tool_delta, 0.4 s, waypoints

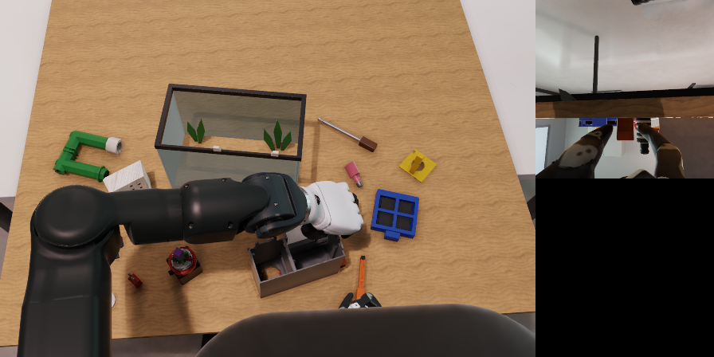R 161 861 208, 15 49 86, -98 -1 17, 24, tips 11 95 173, 12 139 182, -3 97 122, -22 100 124, -41 101 123. L 111 781 287, -1 100 -1, 95 1 32, 23, tips -10 97 175, -10 140 186, 4 98 123, 23 100 124, 41 103 123. Camera 886, 0 89 45, 100 0 0

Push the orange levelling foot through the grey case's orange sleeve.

R502500499500501500506t500500500i500499500l500500500 L501500501500501500497t500500500i500500500l500500500
